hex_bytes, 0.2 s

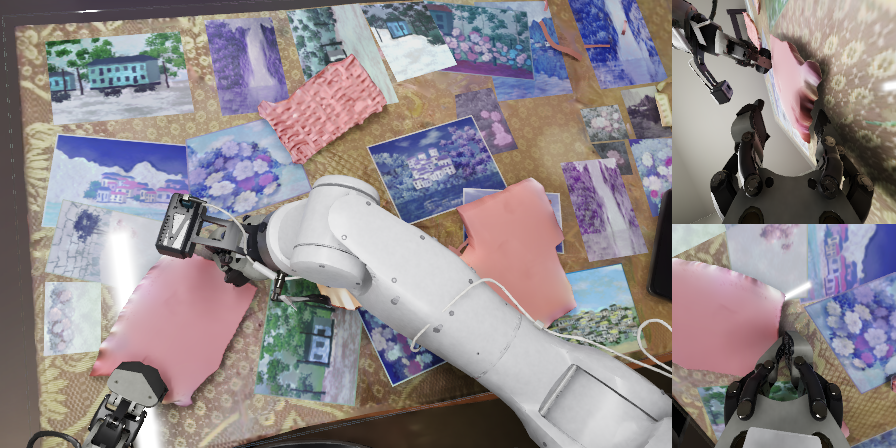R -5 835 222, -49 87 10, 22 1 97, 0. L -87 816 53, 37 37 85, -15 93 -34, 63. Camera 853, 17 94 31, 98 -18 0

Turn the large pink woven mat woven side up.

8107F1802800800800FFF8017E58447FF80B80678F
